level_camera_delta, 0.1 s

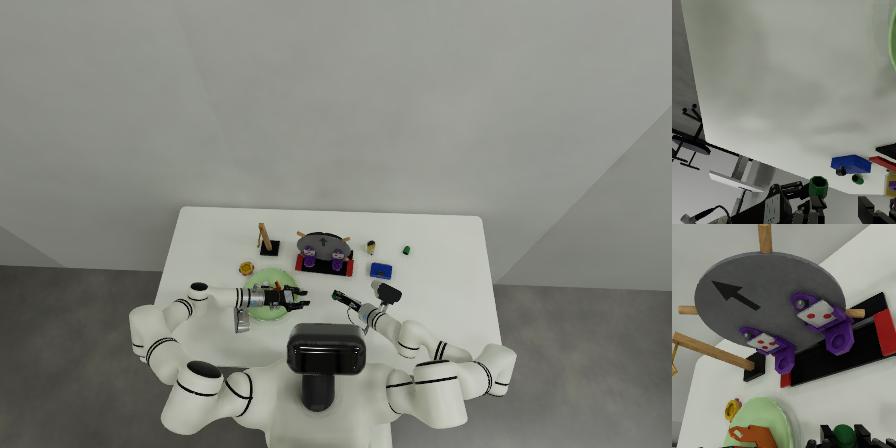R 1 1213 412, -56 58 59, 69 72 -5, 21. L -114 1196 396, 90 42 13, -26 28 92, 33. Camera 1330, -1 87 49, 100 1 0

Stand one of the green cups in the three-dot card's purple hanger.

R465491496494499517479 L501499500500500500500
